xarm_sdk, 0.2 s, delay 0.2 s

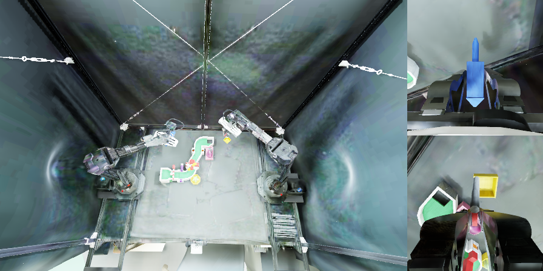R 297 -151 168, -8 8 -99, -71 -70 0, 5. L 278 224 129, 47 -4 -88, 36 92 15, 24. Camera -234 9 1226, 45 -1 -90, 2 -100 2
right.set_servo_cartesian([297.4, -151.5, 168.3, -179.8, 6.4, -45.3])
right.set_gripper_position(69)
left.set_servo_cartesian([277.6, 223.9, 128.7, 170.5, 26.5, 154.5])
left.set_gripper_position(310)

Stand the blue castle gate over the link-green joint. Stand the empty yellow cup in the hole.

right.set_servo_cartesian([310.7, -108.2, 170.4, -178.2, 7.6, -62.8])
right.set_gripper_position(0)
left.set_servo_cartesian([269.3, 186.6, 132.3, 170.0, 39.4, 140.2])
left.set_gripper_position(0)
